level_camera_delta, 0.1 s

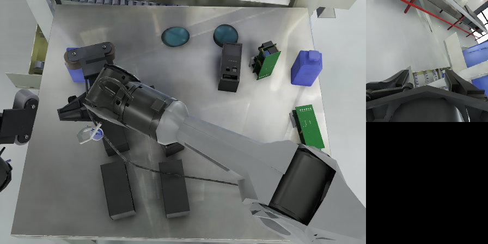R -131 638 319, -22 90 37, -94 -10 -33, 65. L -340 514 274, -53 51 68, 30 -63 71, 59. Camera 712, 2 91 41, 100 -2 0

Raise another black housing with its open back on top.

R500486496500500502501 L503504505499502501501
